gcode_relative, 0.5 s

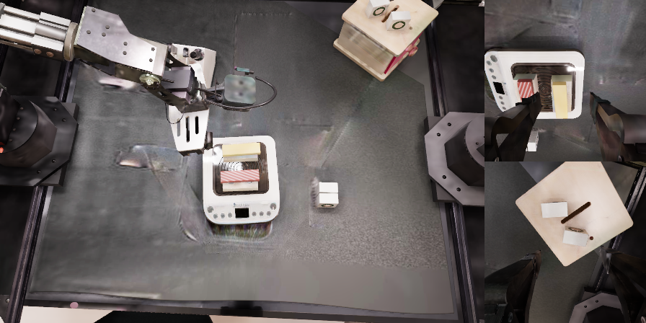R 254 -288 213, 23 9 -97, 30 -95 -2, 63. L -11 79 141, 1 -20 -98, 100 8 -1, 48. Camera -300 -4 800, 33 2 -94, 5 -100 0

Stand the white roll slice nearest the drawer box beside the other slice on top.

T1 G91 G1 X-9.9 Y-6.6 Z4.0 A-0.1 B-0.3 C0.0 S63.9
